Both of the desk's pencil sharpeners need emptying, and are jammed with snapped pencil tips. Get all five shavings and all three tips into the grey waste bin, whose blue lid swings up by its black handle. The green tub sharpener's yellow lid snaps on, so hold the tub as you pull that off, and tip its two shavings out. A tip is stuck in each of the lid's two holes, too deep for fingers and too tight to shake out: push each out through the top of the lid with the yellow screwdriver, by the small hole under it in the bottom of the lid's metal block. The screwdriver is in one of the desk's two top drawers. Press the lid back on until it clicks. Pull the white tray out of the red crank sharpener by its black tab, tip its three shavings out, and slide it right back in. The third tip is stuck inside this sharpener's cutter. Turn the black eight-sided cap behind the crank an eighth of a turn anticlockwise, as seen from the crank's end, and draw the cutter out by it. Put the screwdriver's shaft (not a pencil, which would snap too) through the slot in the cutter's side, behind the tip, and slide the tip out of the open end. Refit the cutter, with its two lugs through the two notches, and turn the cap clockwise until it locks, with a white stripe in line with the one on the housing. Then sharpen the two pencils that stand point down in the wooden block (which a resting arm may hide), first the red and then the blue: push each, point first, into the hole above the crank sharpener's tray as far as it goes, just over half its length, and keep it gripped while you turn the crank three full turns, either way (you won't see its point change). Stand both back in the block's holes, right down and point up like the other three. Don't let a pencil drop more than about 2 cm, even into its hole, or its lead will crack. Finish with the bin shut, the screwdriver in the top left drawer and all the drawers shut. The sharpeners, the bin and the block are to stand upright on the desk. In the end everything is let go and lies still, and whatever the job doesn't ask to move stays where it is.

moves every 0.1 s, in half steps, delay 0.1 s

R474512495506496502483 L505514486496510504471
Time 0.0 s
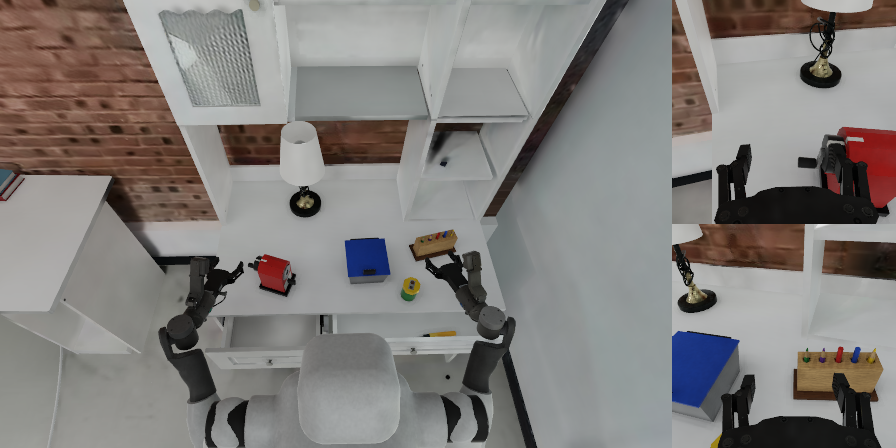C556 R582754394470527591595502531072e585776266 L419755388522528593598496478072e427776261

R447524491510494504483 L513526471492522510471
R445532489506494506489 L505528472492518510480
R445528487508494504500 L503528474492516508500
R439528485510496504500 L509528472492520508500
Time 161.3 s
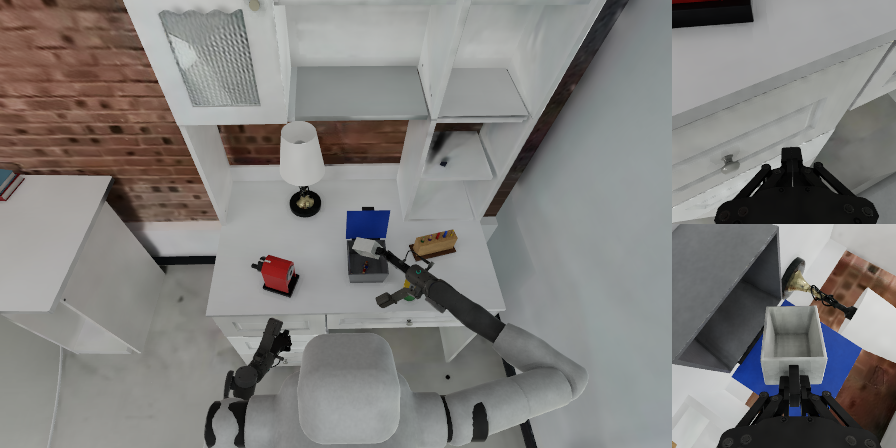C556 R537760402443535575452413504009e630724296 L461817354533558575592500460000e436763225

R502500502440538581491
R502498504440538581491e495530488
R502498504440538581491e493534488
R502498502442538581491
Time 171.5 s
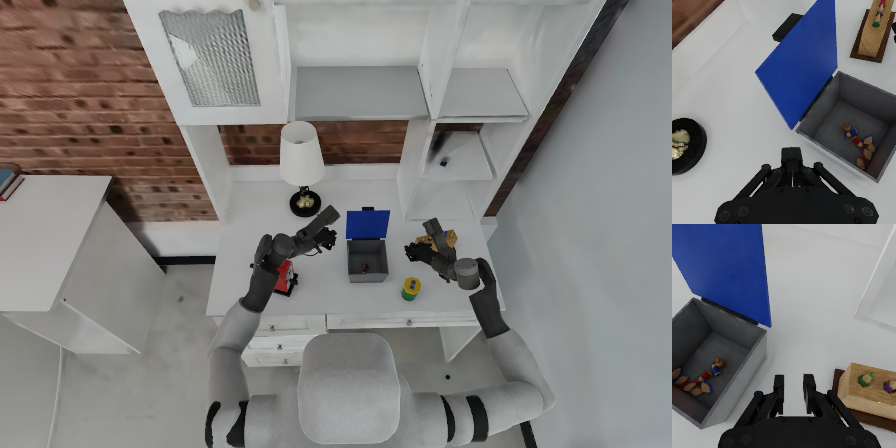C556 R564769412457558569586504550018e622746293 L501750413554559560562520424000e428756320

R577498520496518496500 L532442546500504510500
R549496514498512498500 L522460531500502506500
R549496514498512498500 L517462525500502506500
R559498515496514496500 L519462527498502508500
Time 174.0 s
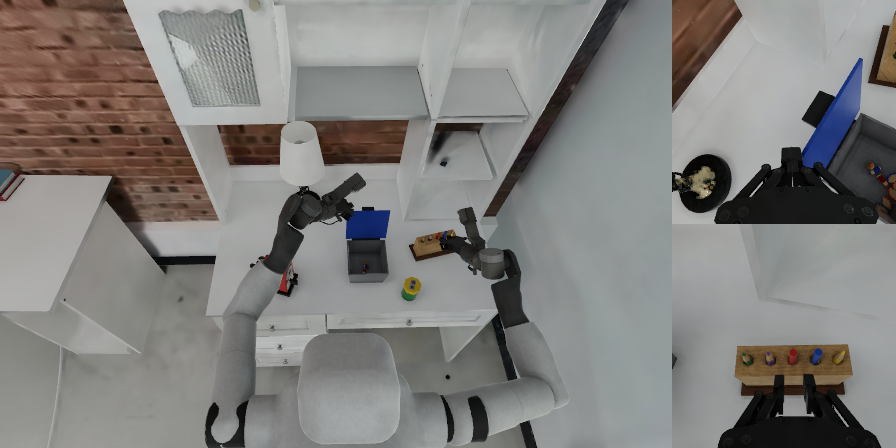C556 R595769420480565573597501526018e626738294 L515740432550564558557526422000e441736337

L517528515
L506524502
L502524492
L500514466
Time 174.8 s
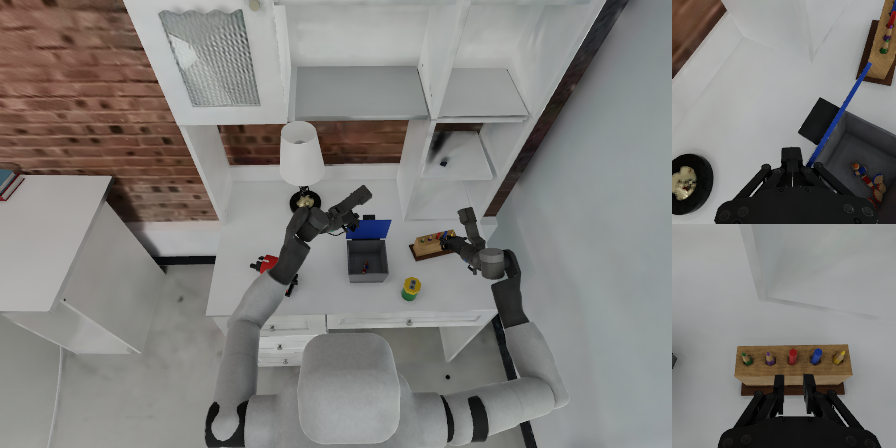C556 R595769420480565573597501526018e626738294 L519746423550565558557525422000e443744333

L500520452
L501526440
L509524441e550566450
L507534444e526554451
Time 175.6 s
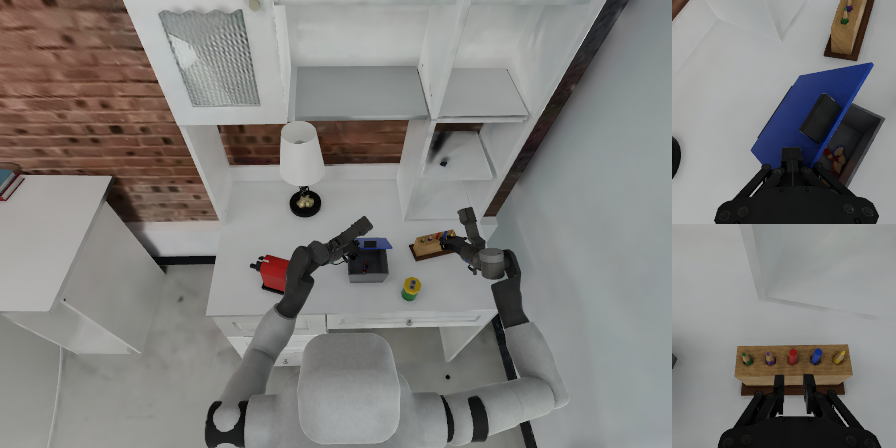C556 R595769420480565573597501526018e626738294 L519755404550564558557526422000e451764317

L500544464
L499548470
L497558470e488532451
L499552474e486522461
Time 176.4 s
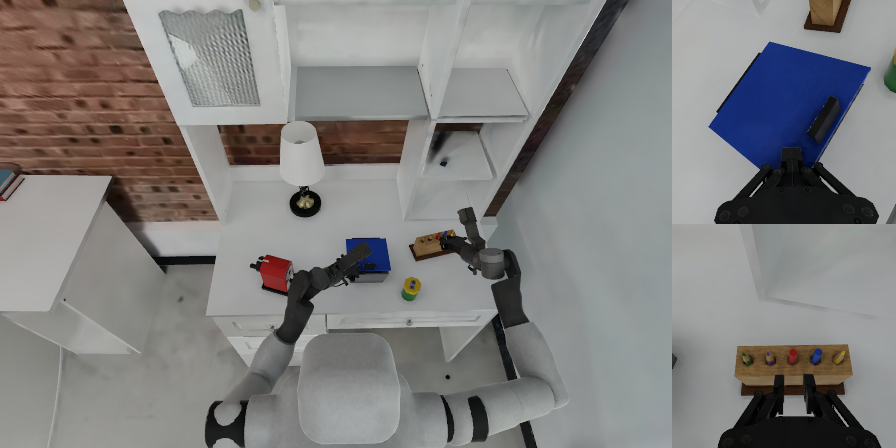C556 R595769420480565573597501526018e626738294 L520772395550565558557526422000e449773302

L498530494
L500530494
L500520496
L500510498
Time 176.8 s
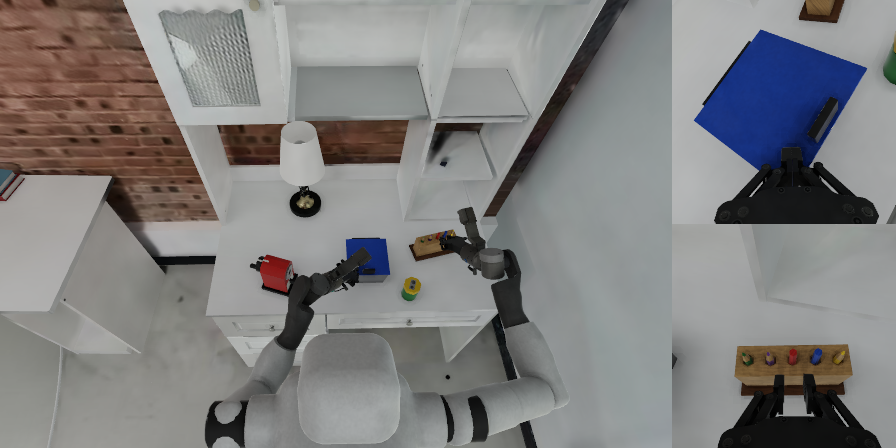C556 R595769420480565573597501526018e626738294 L520777394550564558557526422000e450775298

L498488490
L499468480
L499452478
L499450478
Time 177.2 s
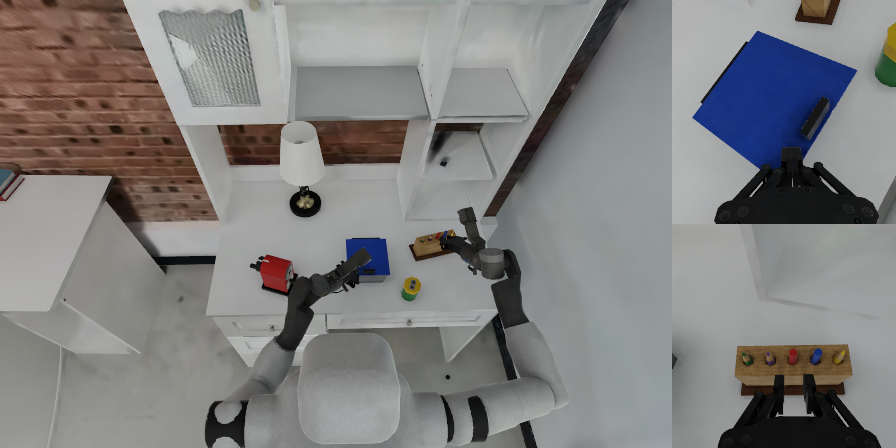C556 R595769420480565573597501526018e626738294 L520773391550565557558524422000e449775299

L497470488
L502488496
hold
hold
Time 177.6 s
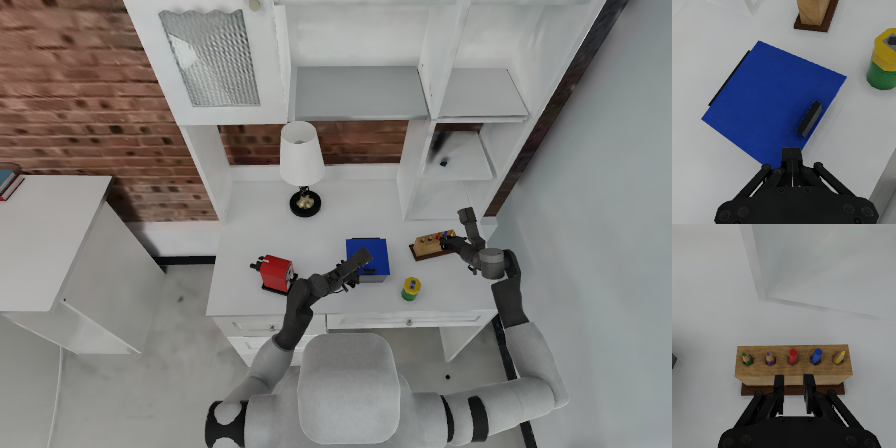C556 R595769420480565573597501526018e625738295 L519768388550565558558525422000e448774301

R495518520
R490536541
R486544543
R488538539
R491530530
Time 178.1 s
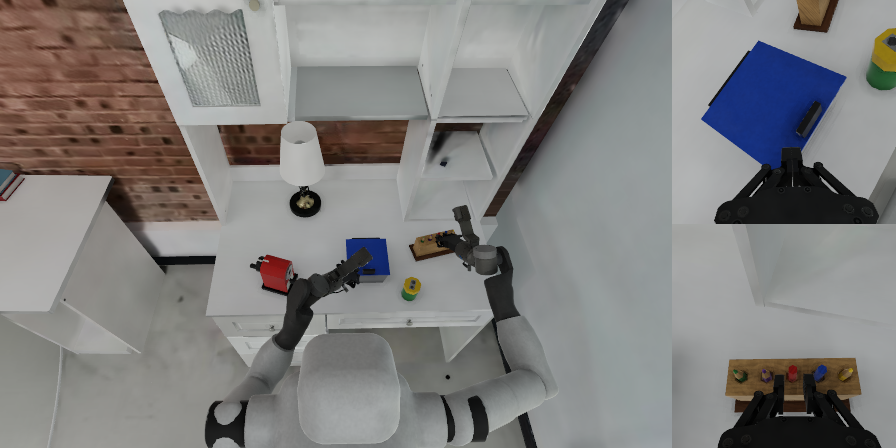C556 R594775426480565574597500526018e622741300 L520768388550565558558525422000e448774301

R491524526
R495512514500498500482
R496504504500498500482
R500500502500500500491
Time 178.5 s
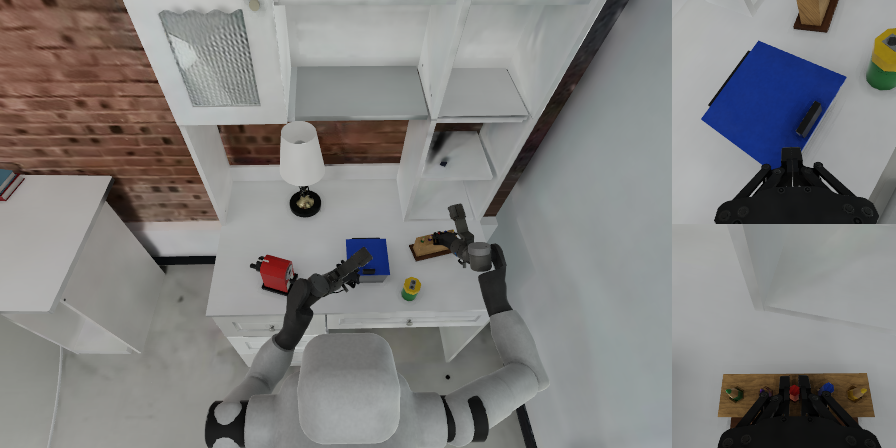C556 R592779431479565573596501527008e620742304 L520768388550565558558525422000e448774301

R500500502500500500493
R500500500500500498493
R500502500500500498493
R500482500
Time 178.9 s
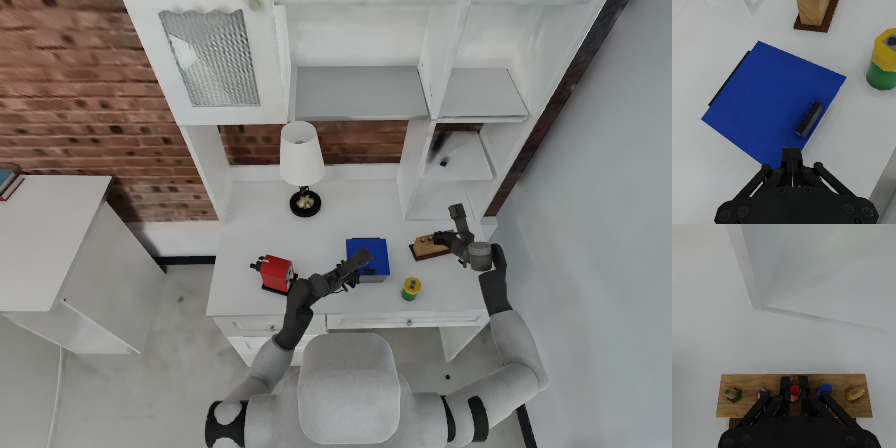C556 R593779431480565573596500527007e620742304 L520768388550565558558525422000e448774301

R498460500
R498428502
R500410502
R500402504
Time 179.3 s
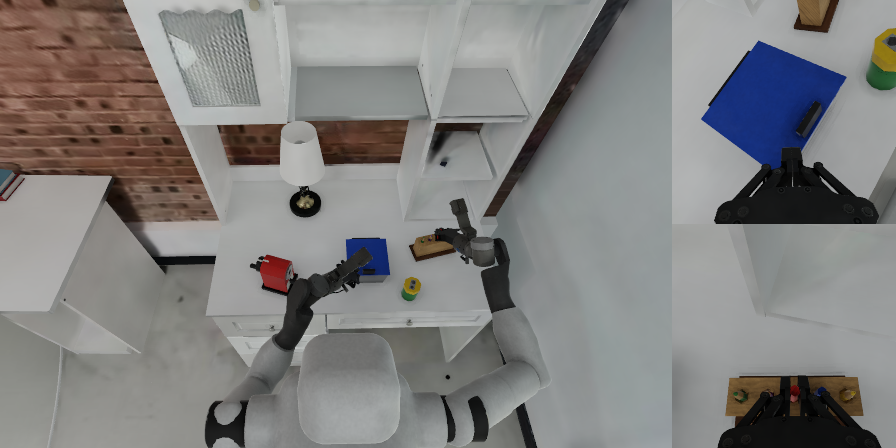C556 R593770430480566572596500527007e620740305 L520768388550565558558525422000e448774301

R500404504
R500440504
R500474502e506486500
R498500500e506492496
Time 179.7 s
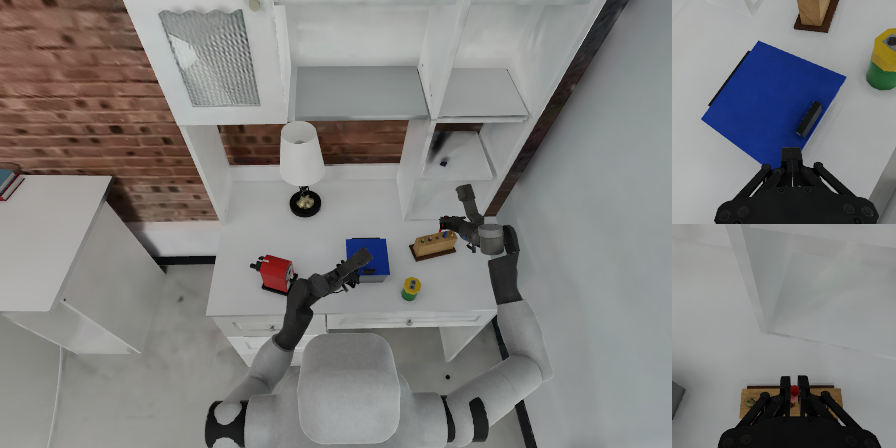C556 R593756431480565573596500527007e621736308 L520768388550565558558525422000e448774301

hold
hold
hold
hold
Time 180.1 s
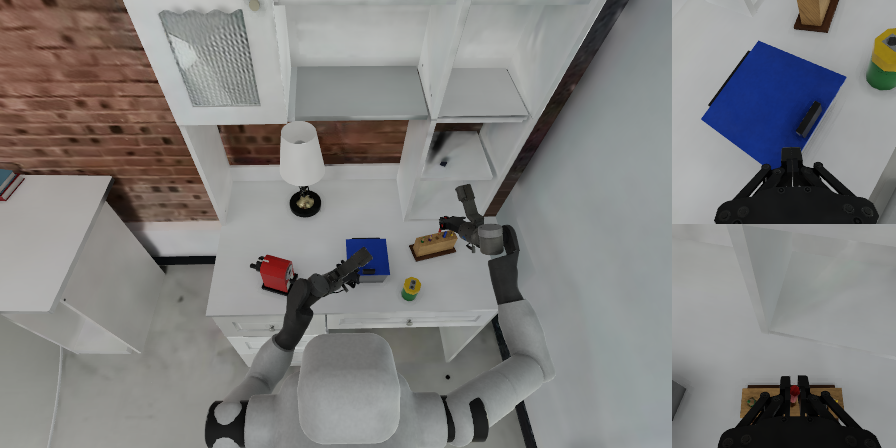C556 R593756431480565573596500527007e621735308 L520768388550565558558525422000e448774301

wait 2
R488500499506490494493 L470496501506504506536
R474502499509482486493 L442490503511508512536
R474504497507482484493 L436490507511508512528
R474504497507482486493 L436486505511508512509
R476502499507482486493 L430486503511508513500e422482502
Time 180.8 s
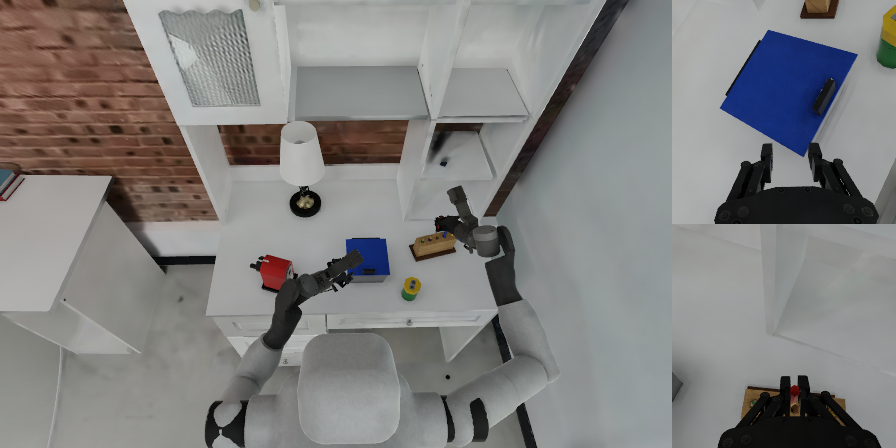C556 R588756431477563575593490536007e623733307 L511767389549564559551533421034e439773301

R474504497507482484493 L422482504513510513500e414478498
R484502499506488490493 L444488507510506510500
R484502497506488490493 L446488505508504510500
R480502497507486486493 L438488499509508512500
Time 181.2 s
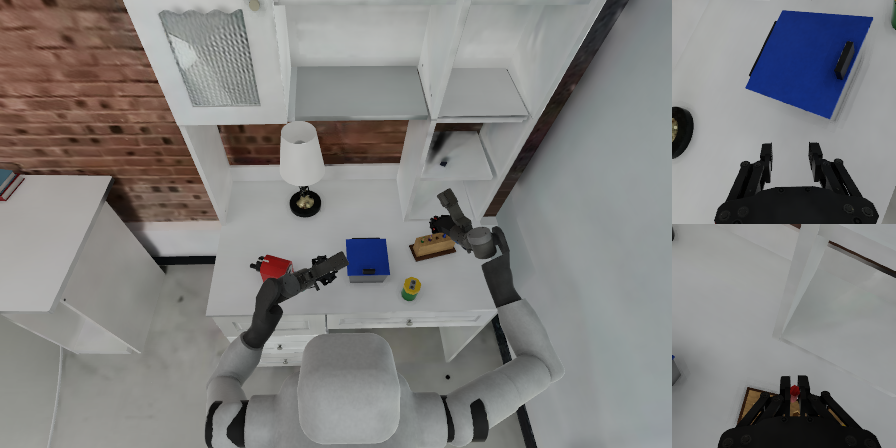C556 R584756431475561575587480545007e624731306 L499764389548564560544542421034e426770300

R472504495507482484493 L422484502513508513500e419470482
R482504497504488490493 L448492501508504508500e435472487
R484504497506488490493 L444492501509504512500
R478502495507484486493 L436486497511508513500
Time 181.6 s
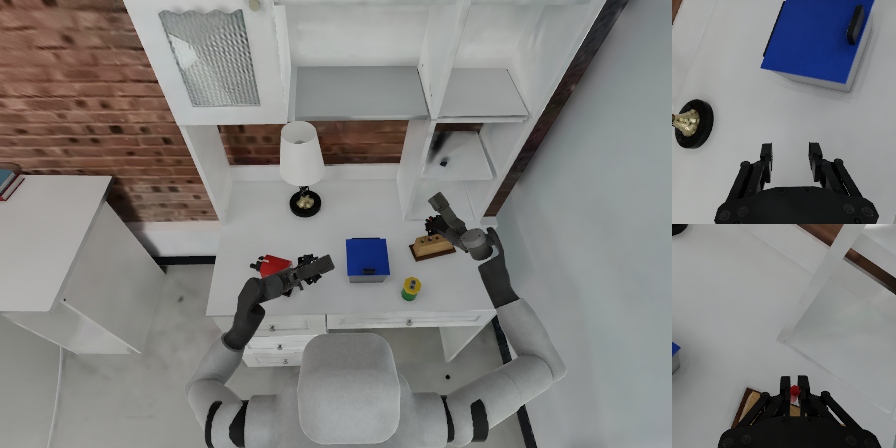C556 R580757431473560576580470552007e624730306 L487761389547563562536550421034e414765297

R472504493507482484493 L420484498513508513500
R482502497506488490493 L448492499506504508500e445466477
R484504495504488490493 L448496499506502510500e441458475
R482504493505486486493 L434492497511506515500
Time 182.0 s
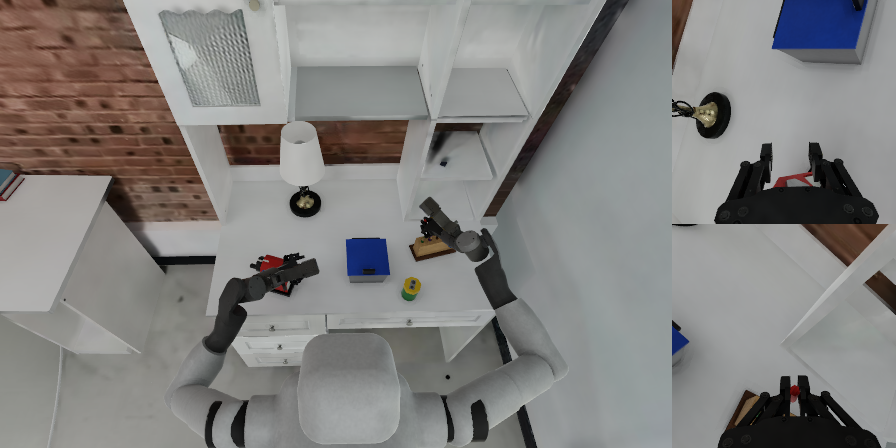C556 R576757430471559576571460558007e624729306 L476759388546562563529557423034e405760292

R474504493507482484493 L422490496513508515500
R482504495506488490493 L448496497508504510500
R484504495506488490493 L448500497509502512500e460466460
R480504493507486486493 L438498493513506513500e453456448
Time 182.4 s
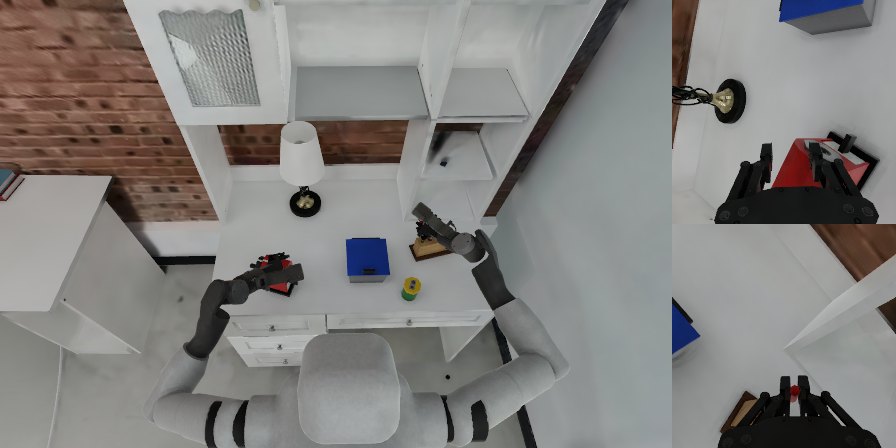C556 R572758429469558575561451563007e625728307 L465757388544561566520565427034e396754285

R474506491507482482493 L418500494515506517500
R482504493503488488493 L448504495507502512500
R484504493504488490493 L448510495509502514500
R478504493505484486493 L438512493515504517500
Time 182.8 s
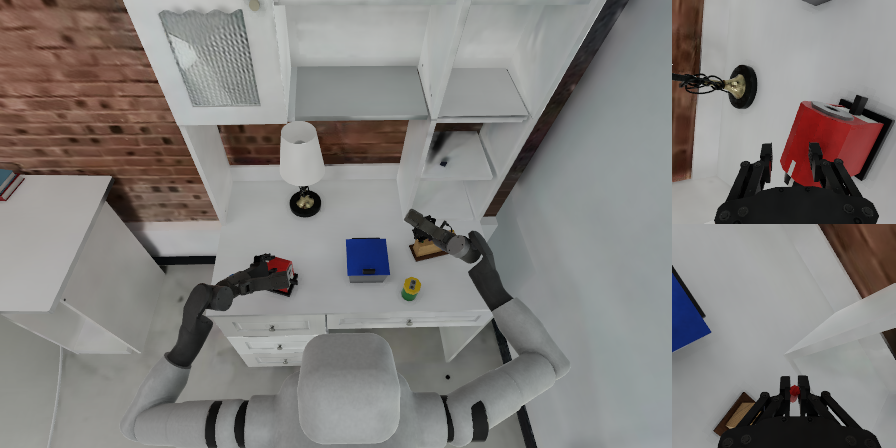C556 R568759428467558575549443566007e625727307 L453756387541559570511573432034e390748275

R474506491507482484493 L424518492515502519500
R471504489509480482493 L429532491515502521500
R467508486509478480493 L431542491517500523500
R471506489507482484493 L445540489513500517500
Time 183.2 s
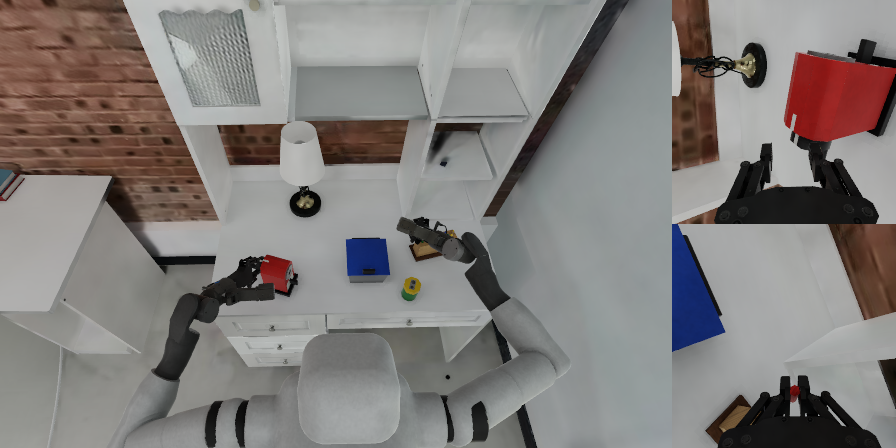C556 R563759426465558574532434567007e625726307 L439760386534555576498582442034e388746264

R471506487509480486493 L453548490511498517500
R467506486511476481493 L454556494515496521500
R475508487507484486493 L472548491511498513500
R473506487509482486493 L490526492
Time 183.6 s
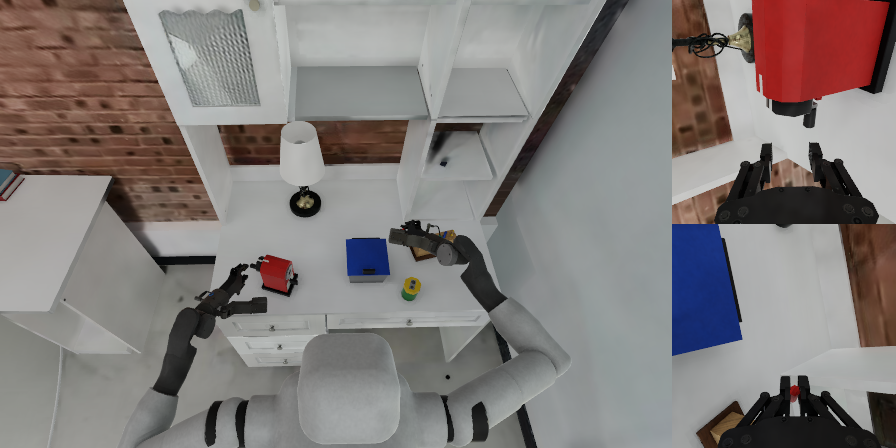C556 R557761424461557572514426566007e625725308 L430768385525550583487586451034e391747255

R465508486513474481493 L498506498
R461510480515470479493
R463510480515470477493
R461510480515470477493
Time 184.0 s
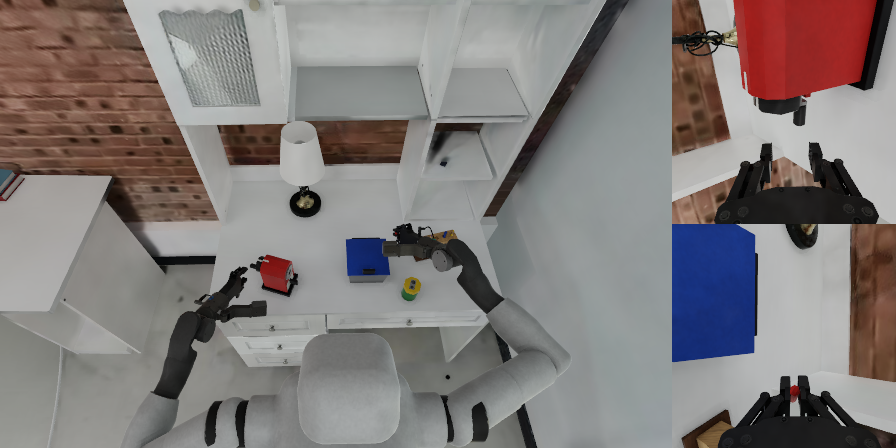C556 R550762421455556570492420559007e625725308 L429770385525550583486587452034e392747253

R461510480513472479493
R459510478513470479493
R461510478515470479493
R463510478515470479493
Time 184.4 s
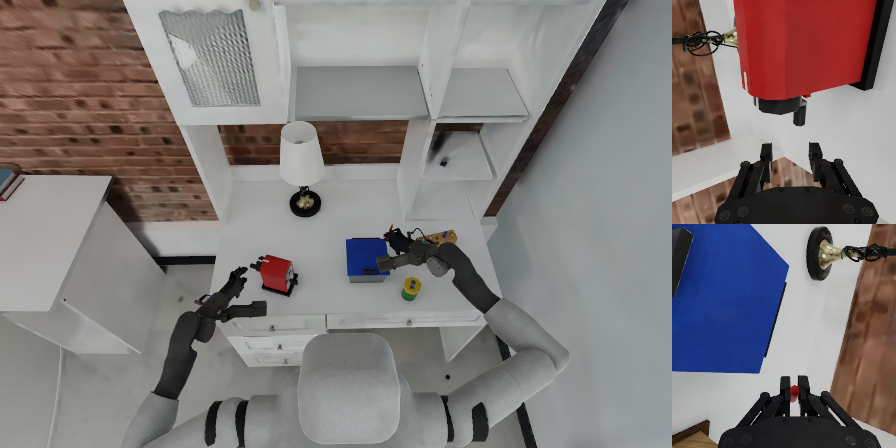C556 R543764417450556566468417546007e624724309 L429770385525550583486587452034e392747253

R461510476515470479493
R461510478515472477493
R461510476513472477493
R463508476511472481493
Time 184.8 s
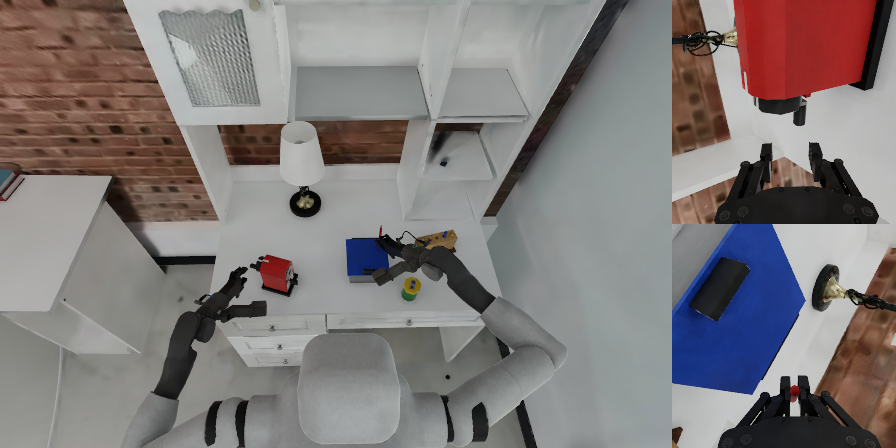C556 R535766412445557561447420528007e623724311 L429770385525550583486587452034e392747253

R469506481511476483493e492508508
R475506487509482488493e492510506
R486504491504490494493
R490504492504492494493
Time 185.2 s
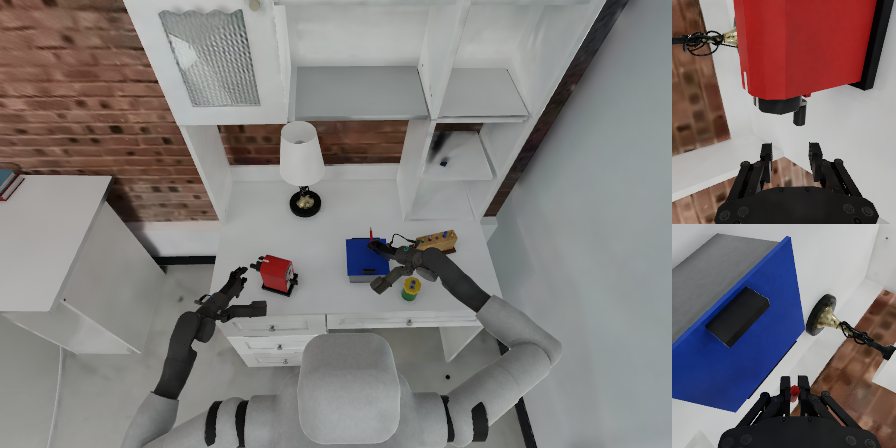C556 R530767409442559556436425513007e622725313 L429770385525550583486587452034e392747253

R488504493506490494493
R486502491506490494493
R488502491504490494493
R486502491504490492493
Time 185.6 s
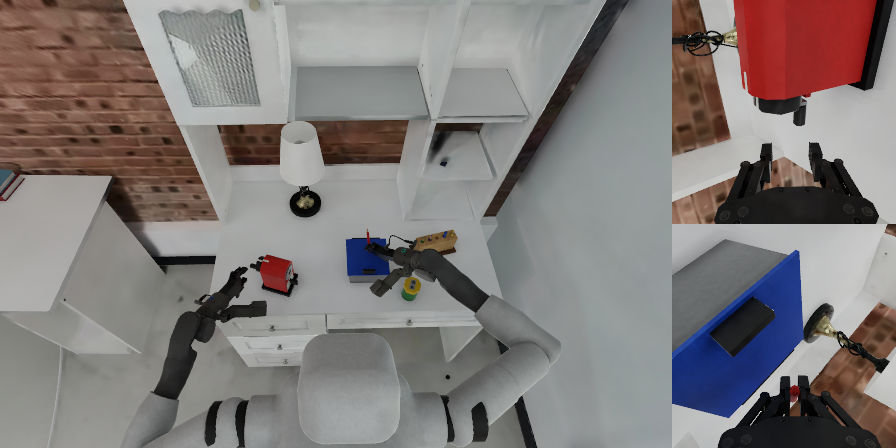C556 R528768407441560555432427507007e621725313 L429770385525550583486587452034e392747253

R488504493506490492493
R492502496504494496493
hold
hold
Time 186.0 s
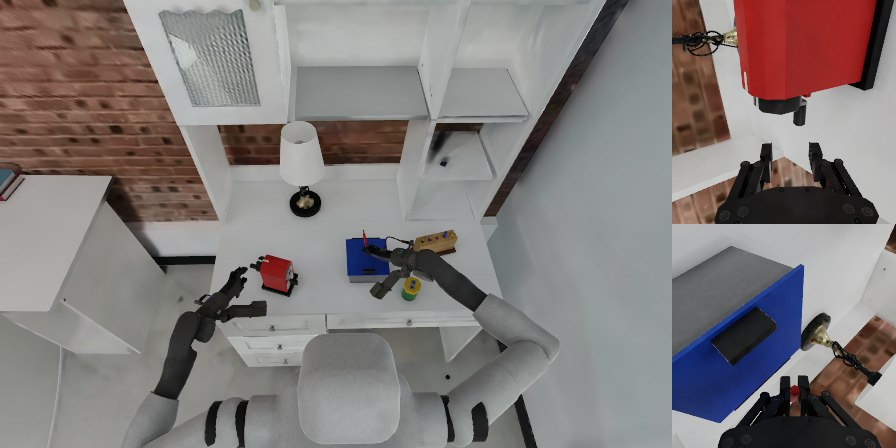C556 R526768406441561553429430501008e621725314 L429770385525550583486587452034e392747253

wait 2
R486504491506488492493
R471508479513474485493
R463508474515468483493
R463510474515468483493
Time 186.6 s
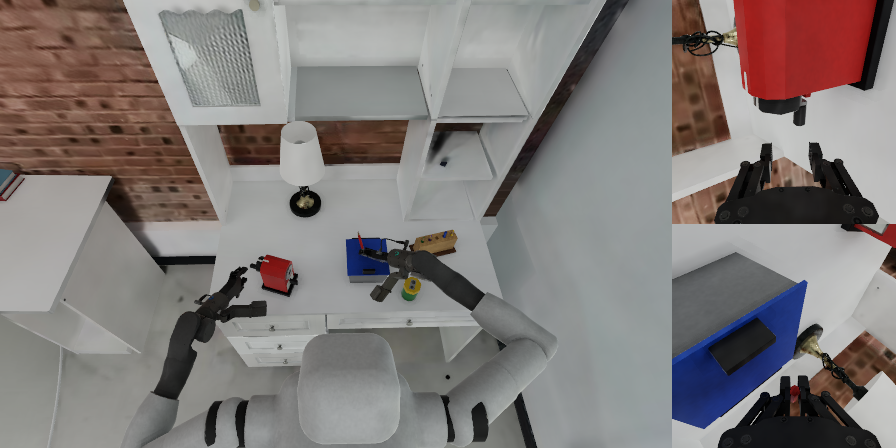C556 R522769404439562550425435488007e620725316 L429770385525550583486587452034e392747253

R463508474517468485493
R463510474517468485493
R463510474515468483493
R463508474515468485493
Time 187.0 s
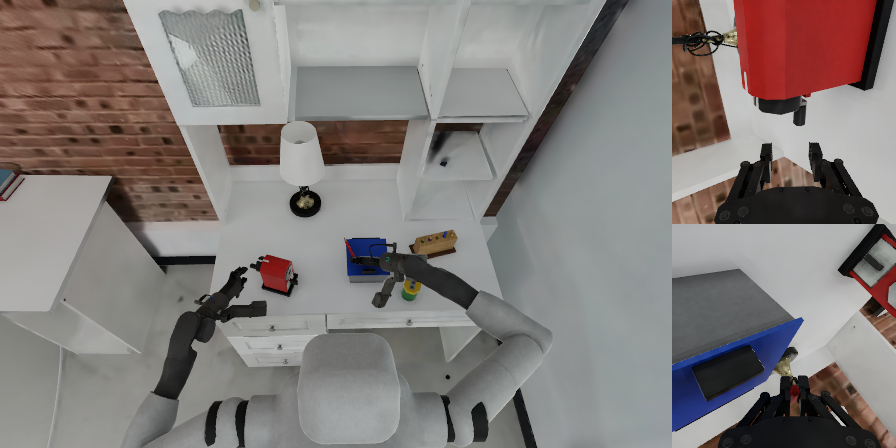C556 R515771398436564543423448463007e618724319 L429770385525550583486587452034e392747253

R465508476517468485493
R467510476517468483493
R465510474515468485493
R465508474515468485493
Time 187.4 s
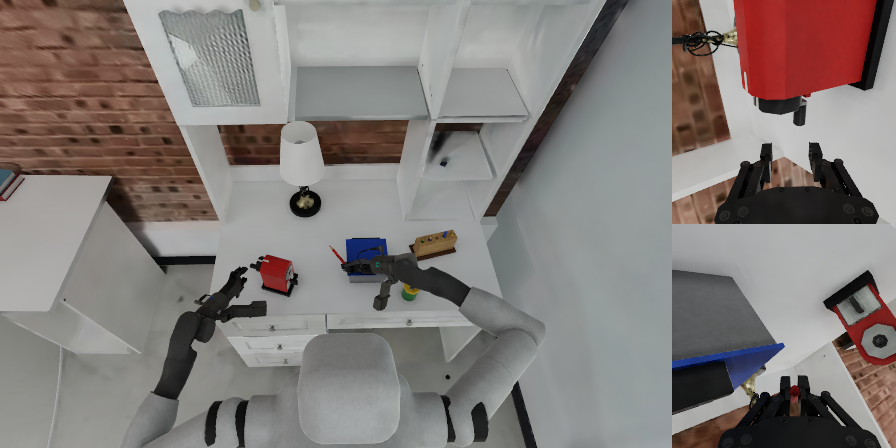C556 R507773393434566535430462440007e615724322 L429770385525550583486587452034e392747253

R467510476515470485493
R467508478515468485493e477502521
R467510478515468483493
R467506480515470485493
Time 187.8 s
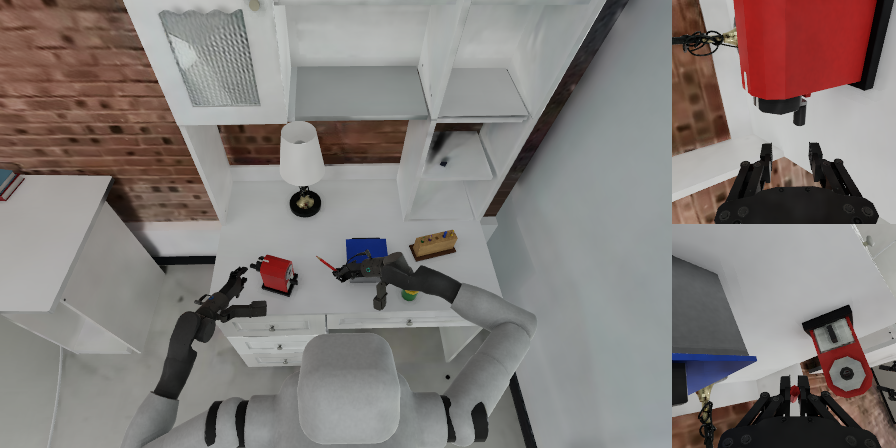C556 R500775388434570527443477421007e611723326 L429770385525550583486587452034e392747253

R479504487510482492493
R485504489508484492493
R483506487510480490493
R479504487510480492493
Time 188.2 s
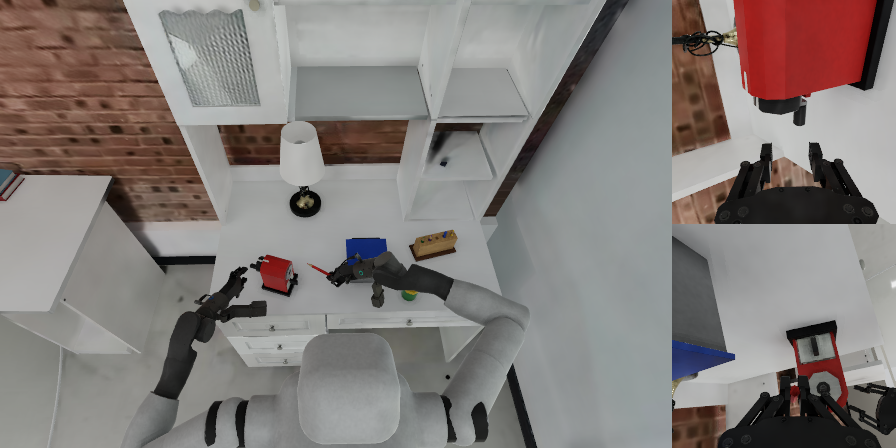C556 R496776385436573523455488412007e607722330 L429770385525550583486587452034e392747253

R490504494506490496493
R492504496504492496493
R490504494506490494493
R488502493506488494493
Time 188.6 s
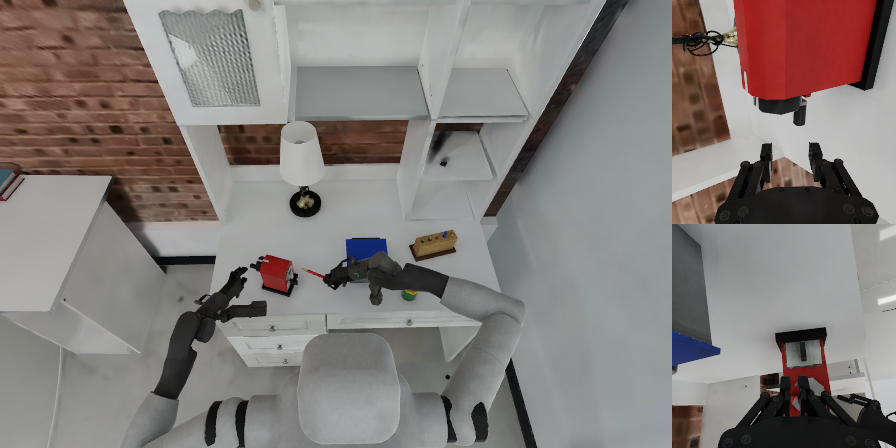C556 R493777383437575520463494407007e605720332 L429770385525550583486587452034e392747253

R490502492506488494493
R490504494506488494493
R492504494504492496493
hold
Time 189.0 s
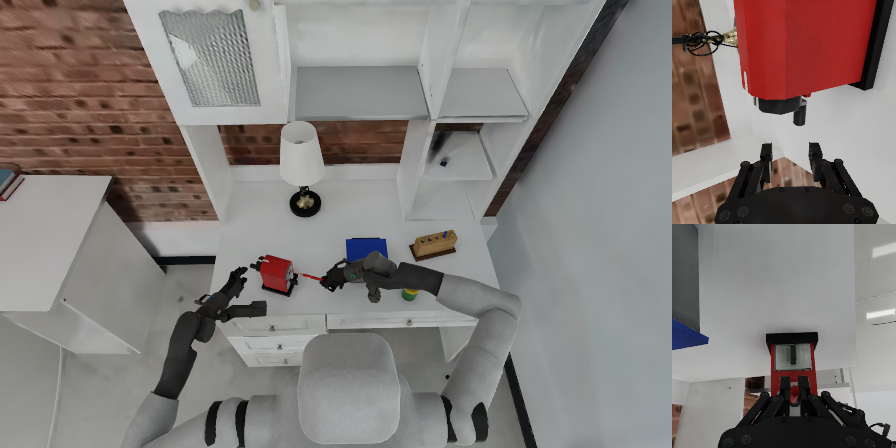C556 R491777381438577518471499404008e602718334 L429770385525550583486587452034e391747253

hold
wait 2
R488500505 L505518518
R476500507 L512536535
R472502507500502500493 L514546545498502500500
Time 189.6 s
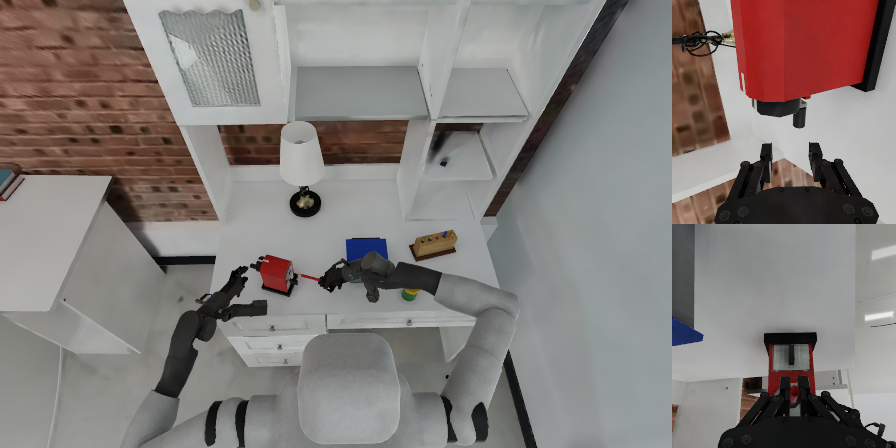C556 R489777381438577518472499404008e601718335 L429773387525550583486587452034e391748255

R474502509 L516546547
R476502507 L514538543
R476500509 L516530537
R476500507 L514522533
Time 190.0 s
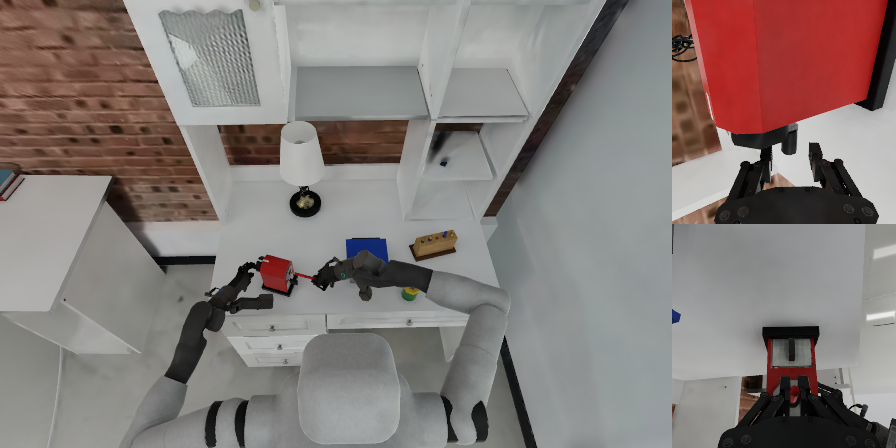C556 R484777383439577518471500404008e596719338 L432781395525551582485586451034e392750264

R476500507 L511516529
R474502509 L509508518
R473502511 L506500508
R472500509 L504498502
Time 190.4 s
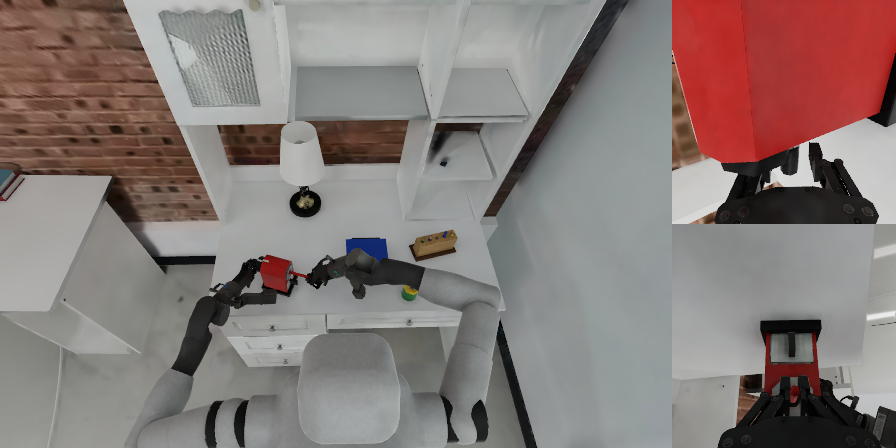C556 R478777384439577518471500404008e591719340 L433784400525551582486586451034e393753268

R474500509
R478500509
R488500507
R496498502 L504502500500502500465
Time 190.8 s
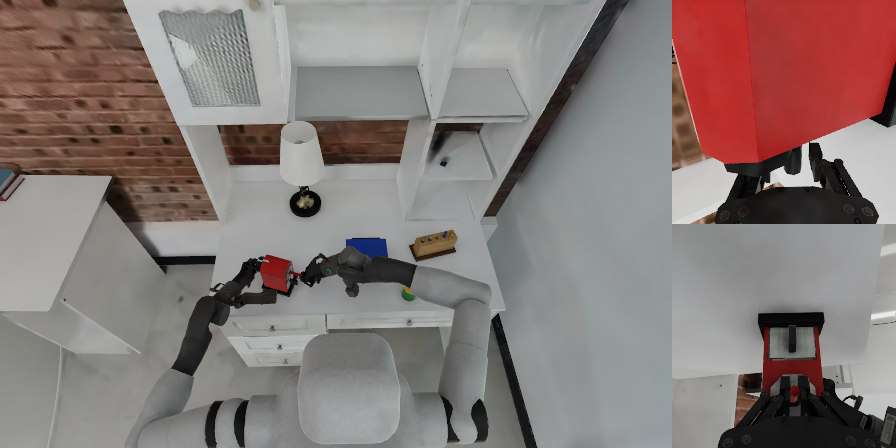C556 R474778386439577518471500404008e587719342 L433784400525551583486586452034e393753268

L504500500500502500465
L500500500500500500477
L500500500500500500485
L500500500500500500485
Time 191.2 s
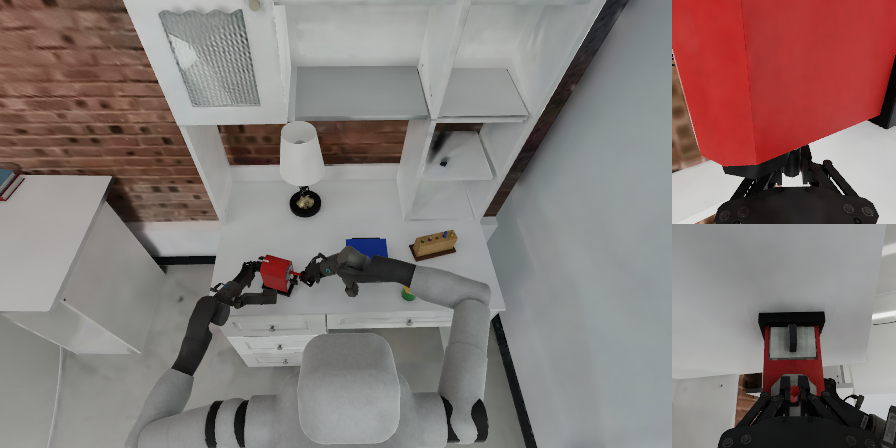C556 R474778386439577518471499404008e586719342 L433784400526551582485586452015e393753268

L500500500500500500485
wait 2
R496500502
R492500502
R488500505
R488500505
R488500505
R490500504
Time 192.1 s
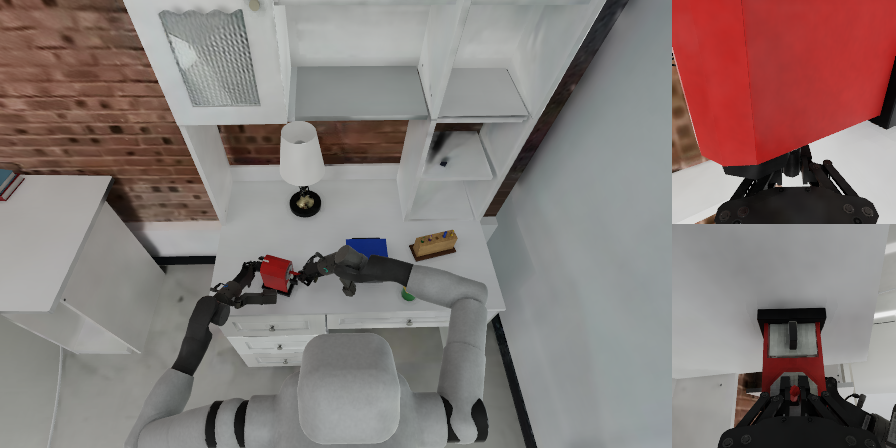C556 R471778386439577518471499404008e585720342 L433784400526551582485586452015e393753268

R494500502
hold
Re500490502
Re500490502
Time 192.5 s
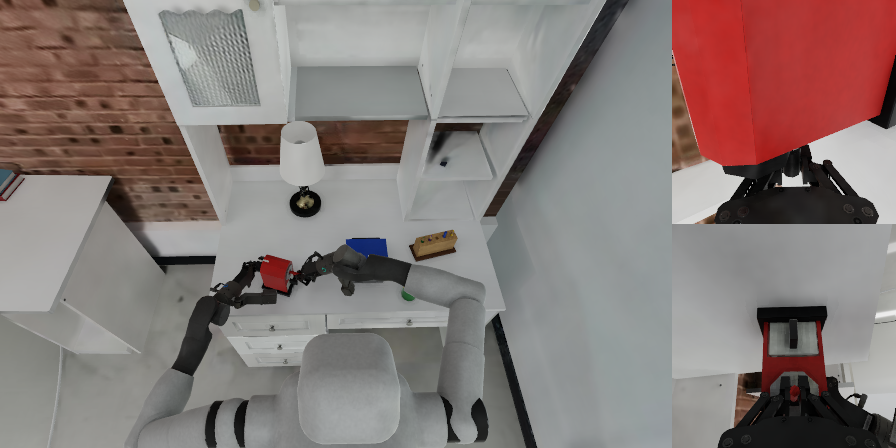C556 R471778387439577518471499404008e584719343 L433784400526551582485586452015e393753268

hold
hold
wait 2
L502498508
L505496516
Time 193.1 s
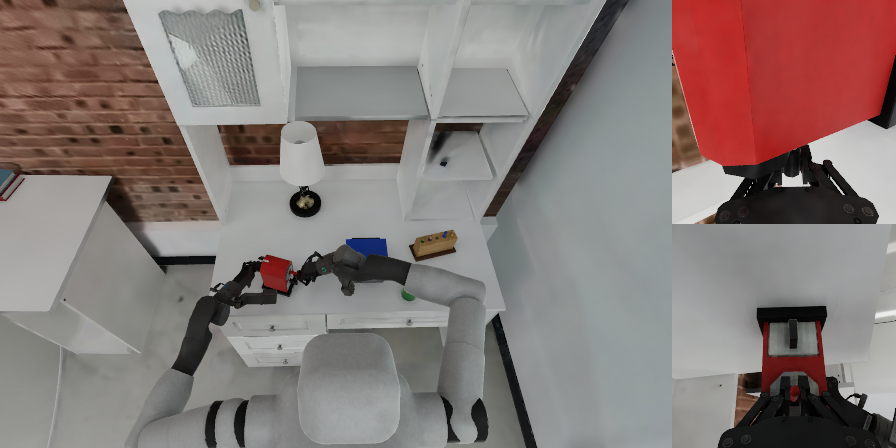C556 R471778387439577518471499404008e583718343 L433784400526551582485586451015e393753269

L507496520
L507496520
L507492518
L505490516
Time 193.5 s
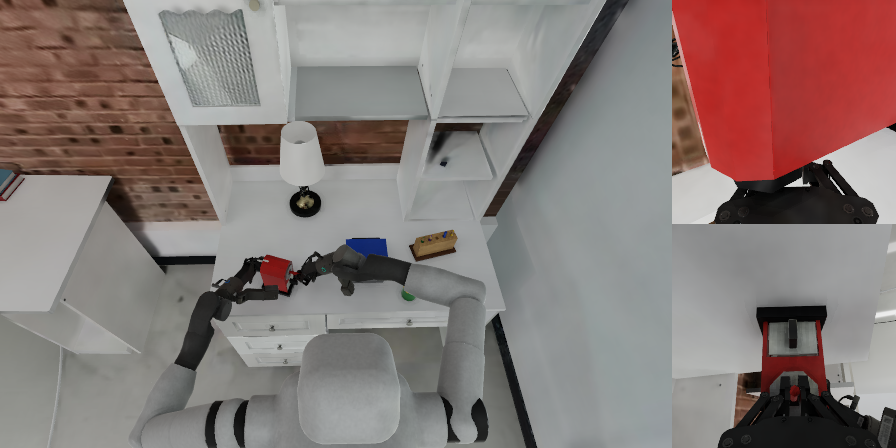C556 R470778387439577518471499404008e583718343 L434783404526551582485586452015e394754272

L505488516
L505486516
L505482514
L505476512
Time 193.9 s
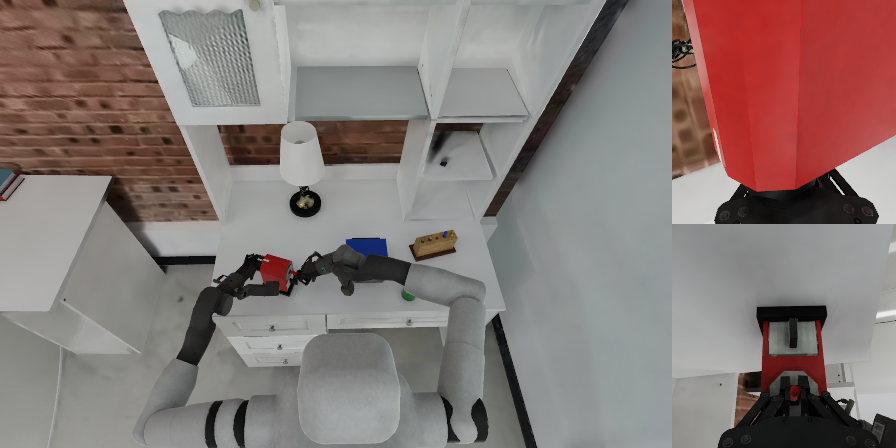C556 R470778387439577518471499404008e583718343 L435782406526552582485586451015e395755275

L505472512
L505470512
L504466508
L502468502
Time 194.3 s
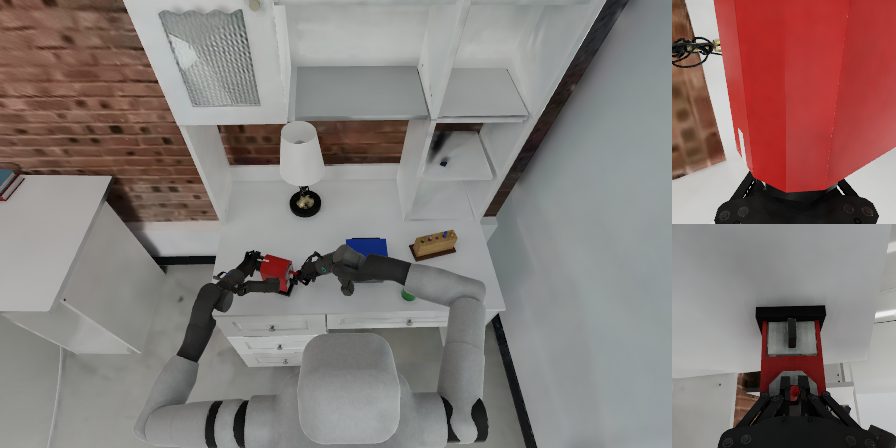C556 R470778387438577518471499404008e583718343 L435779407525552582485586450015e395755277

L502470500
L500478498
L500480494
L500478490
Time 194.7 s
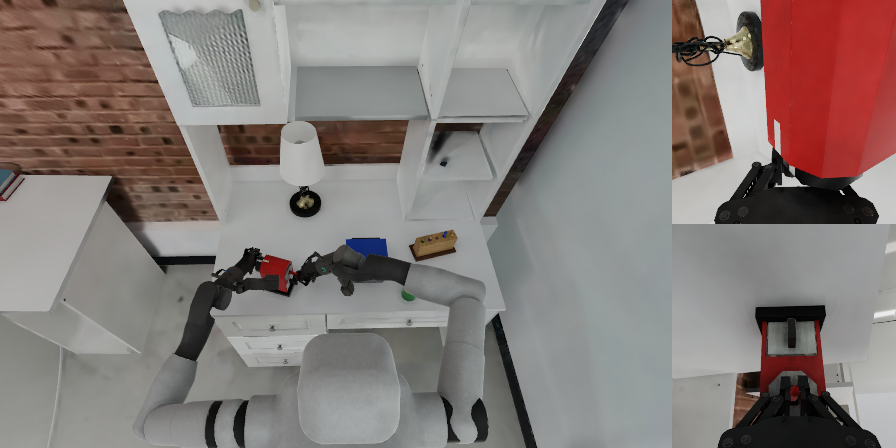C556 R470778386438577518471499404007e583718343 L435774407525551582485586451015e394754277

L499478488
L499482488
L497486486
L497488482
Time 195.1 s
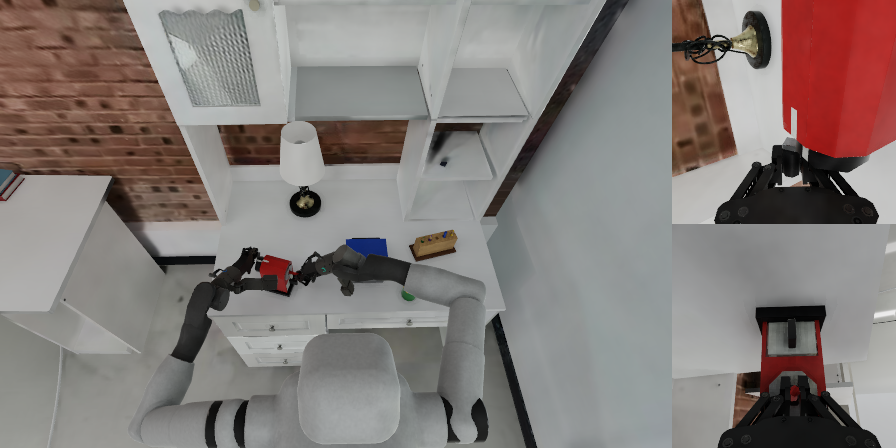C556 R470778386439577518471499404007e583718343 L435771405525551582485586452015e393752276

L497490480
L495494482
L495498482
L495502480
